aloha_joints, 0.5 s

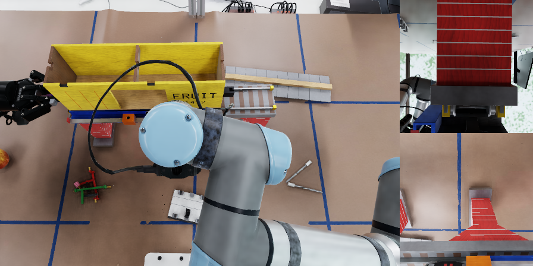R joints 21 -38 106 -108 76 -106, 439 22 250, 49 1 -87, -1 100 1, 27. L joints -53 -97 -90 -50 -239 -41, 503 316 233, 2 -100 0, 100 2 0, 21. Camera 188 -17 806, 35 -1 -94, -1 -100 1
[-0.918, -1.699, -1.576, -0.876, -4.169, -0.723, 0.24, 0.360, -0.661, 1.855, -1.880, 1.329, -1.842, 0.31]

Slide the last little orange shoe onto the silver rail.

[-0.918, -1.699, -1.576, -0.876, -4.169, -0.723, 0.00, 0.347, -0.614, 1.806, -1.880, 1.320, -1.834, 0.48]
